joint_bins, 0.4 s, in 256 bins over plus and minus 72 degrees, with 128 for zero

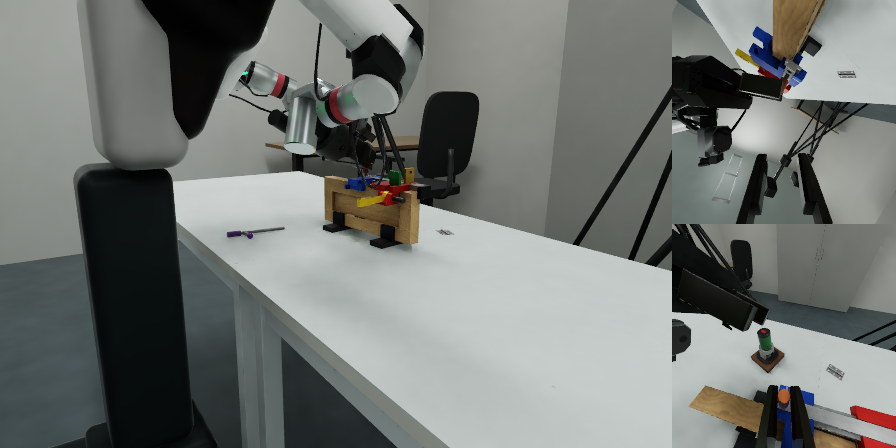R joints -70 -25 89 -100 24 74 12, 379 88 173, 89 37 -27, 39 -92 0, 12. L joints -58 55 -43 -56 147 70 -17, 421 141 241, -1 -87 -49, 81 28 -52, 27. Camera -296 -916 328, 49 83 -25, 86 -51 0

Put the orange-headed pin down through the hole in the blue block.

129 128 129 130 130 126 131 0 128 128 128 128 128 128 128 134
